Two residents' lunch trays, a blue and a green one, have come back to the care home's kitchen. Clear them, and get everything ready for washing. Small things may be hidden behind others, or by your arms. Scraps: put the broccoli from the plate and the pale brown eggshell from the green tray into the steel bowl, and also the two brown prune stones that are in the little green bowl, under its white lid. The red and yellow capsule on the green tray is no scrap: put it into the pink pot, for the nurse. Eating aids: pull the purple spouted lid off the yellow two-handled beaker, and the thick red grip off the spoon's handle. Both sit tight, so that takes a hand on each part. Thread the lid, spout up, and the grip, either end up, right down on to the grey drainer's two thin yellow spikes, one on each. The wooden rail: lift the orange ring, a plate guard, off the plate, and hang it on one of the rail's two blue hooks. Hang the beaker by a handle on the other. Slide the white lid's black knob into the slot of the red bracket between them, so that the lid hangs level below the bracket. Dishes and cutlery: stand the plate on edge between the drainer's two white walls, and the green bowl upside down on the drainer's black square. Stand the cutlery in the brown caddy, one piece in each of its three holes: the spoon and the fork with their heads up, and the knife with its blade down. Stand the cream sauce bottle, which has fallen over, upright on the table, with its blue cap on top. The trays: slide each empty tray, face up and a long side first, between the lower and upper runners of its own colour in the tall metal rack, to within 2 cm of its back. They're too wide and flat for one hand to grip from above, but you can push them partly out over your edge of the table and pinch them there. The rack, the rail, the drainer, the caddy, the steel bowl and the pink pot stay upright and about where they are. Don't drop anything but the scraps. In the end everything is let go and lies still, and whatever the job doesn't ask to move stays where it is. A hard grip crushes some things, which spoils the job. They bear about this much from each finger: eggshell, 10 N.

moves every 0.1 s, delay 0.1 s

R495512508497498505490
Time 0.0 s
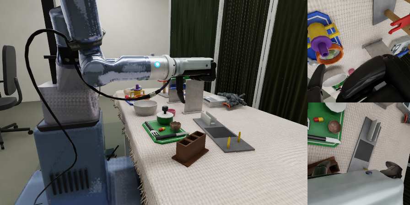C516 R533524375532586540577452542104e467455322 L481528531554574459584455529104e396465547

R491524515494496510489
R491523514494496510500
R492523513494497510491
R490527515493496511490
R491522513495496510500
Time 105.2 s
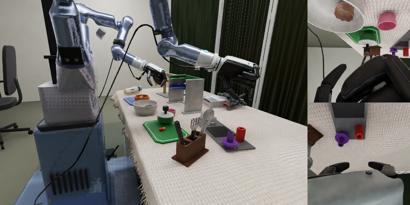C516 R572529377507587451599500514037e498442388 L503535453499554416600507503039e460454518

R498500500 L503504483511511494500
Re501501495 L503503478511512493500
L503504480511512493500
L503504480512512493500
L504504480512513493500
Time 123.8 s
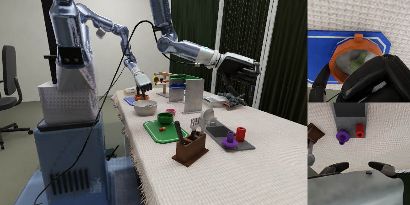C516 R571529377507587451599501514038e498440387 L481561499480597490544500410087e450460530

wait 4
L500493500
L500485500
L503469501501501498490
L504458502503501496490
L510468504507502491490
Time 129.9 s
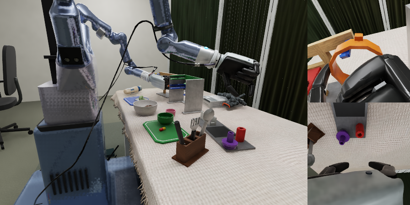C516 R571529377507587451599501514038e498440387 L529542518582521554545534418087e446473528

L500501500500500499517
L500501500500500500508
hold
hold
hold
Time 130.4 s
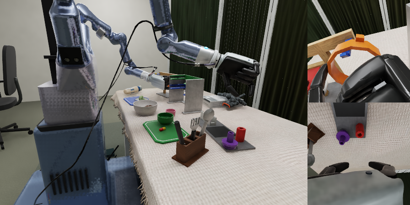C516 R571529377507587451599501514038e498439386 L529542518582521554545534418093e446473528

hold
R492497500507498501507 L489501494
R484494499514495502507 L478501487
R483494497514494502509 L470504486497500502500
R484496500513494503507 L469504489495500504500
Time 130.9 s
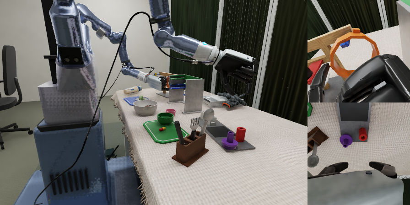C516 R566527377507594468598499520044e497432376 L520543513582524552544534417093e445471530

R488497502510495503505 L476504493496500504500
R488496501510496502507 L477505490494501506500
R486496501512495502507 L472508487492502510500
R488497499509496502505 L476507489493503509500
R488496500510496502508 L488503481493501509496
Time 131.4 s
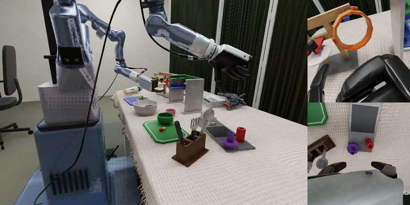C516 R560525376506599485597498525049e493426363 L508547508579539547537530412093e444467532

R485495502513495503508 L495500470492500512500
R488496499509496502505 L498499473493500510500
R489498501508495502507 L503497477494500508500
R488497502511495502507 L506498471493499510500
R488496498510496502505 L508495466493499509500
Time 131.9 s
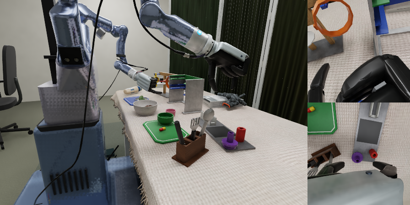C516 R554523376502600506595496531057e487423350 L507547493570560540532524408093e450461529

R488496501509495502508 L508496468494499510500
R488496501510495501508 L509496468494499510500
R488496499510496501505 L511495466494499509500
R492498499505497501500 L507497478496499506500
R493497500505497501508 L506497478496499506500
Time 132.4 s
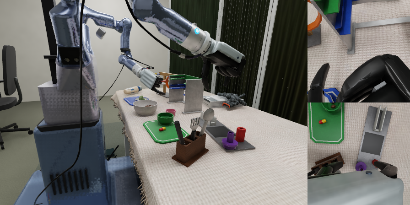C516 R548521376499597523593493536061e480424339 L511545477559574534530519406093e457454522

R490496501509496501508 L507499472495498509500
R489497497509496501505 L510495464494499509500
R492498499505497501500 L505498478496499506500
R493497499505496501508 L504499478496499506500
R490495500509496501508 L505501471494498510500
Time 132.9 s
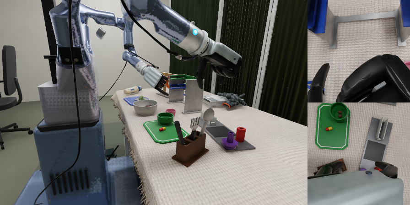C516 R543519377494592538591489540068e475425334 L513545464545585528530516406093e462450515

R488497497509496501505 L508498463493498510500
R493498500506497500500 L505499479496499505500
R493498500506496500508 L503501479496499506495
R490496501510496501508 L503503471494498510495
R487497498509496501505 L504500464494498509500
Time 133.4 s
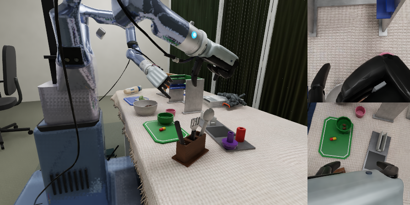C516 R538517376489584554589484543074e473429330 L516545447528594519531509405089e465450508

R486497499510495501507 L501503466494498509500
R487496499511495501507 L499506465493497511500e504510487
R487497499510496501505 L499505468494498509500
R493499500505497501500 L498505467493498509500
R497501500 L497507467493497510500
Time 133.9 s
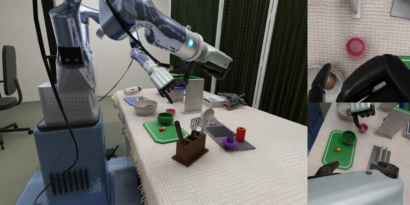C516 R533516376484574565587480545077e472433327 L515548431511599508535504406089e467453501

L497507470494498509500
L498504482497499505500
L499503486498499503500
L499503484497498505500
L499503484497499504500
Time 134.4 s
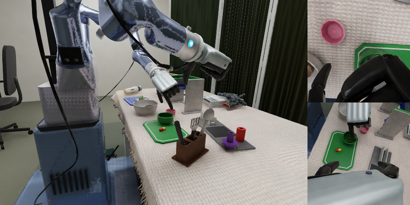C516 R533516376484575565587480546077e472433327 L514550420498600501538502407089e468457495

L499502488498500503500
L499502490498499503500
L501501492
L500501493498499502500
L500501493498499502500
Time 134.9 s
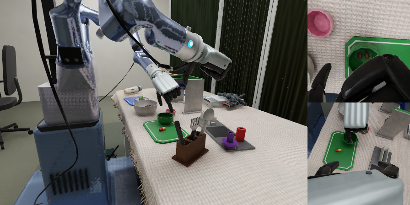C516 R533516376483575565587480546078e472433327 L513551415493600497539500408089e468460492

L500501493499500501500
L499501493499500502500
L501500496
hold
hold
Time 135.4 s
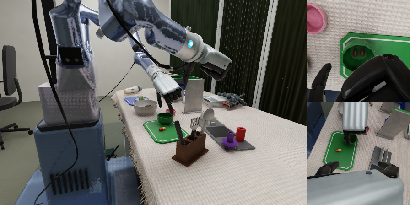C516 R533516376483575565587480546078e472433327 L513552413491599496539500408089e468461490

hold
L500506499
L499512499
L498514500
L499508501
L500506501
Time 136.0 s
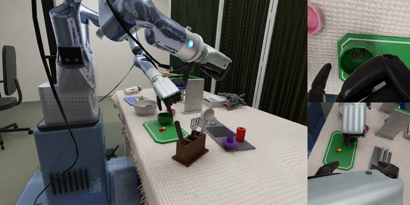C516 R533516376483575565587480546078e472433327 L512556413491599496539500408089e467464489

L500506500
L499507501
L499507500
L500508501
L499507500
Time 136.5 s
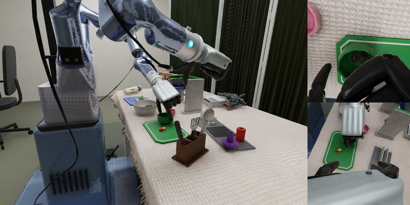C516 R533516376483575565587480546078e472433327 L512560413491599496539500408089e466467488

L500504501500500500460
L500501500499500500460
L501500501500500500484
L500500501500500500484
L501500501500500499484
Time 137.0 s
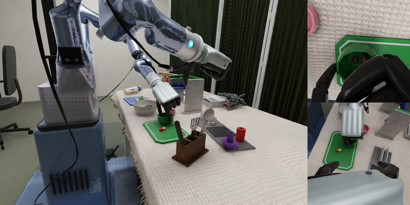C516 R533516376483575565587480546078e472433327 L512560412490599495539500408067e466468487

hold
hold
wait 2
L499485499
L499470499
L503469500
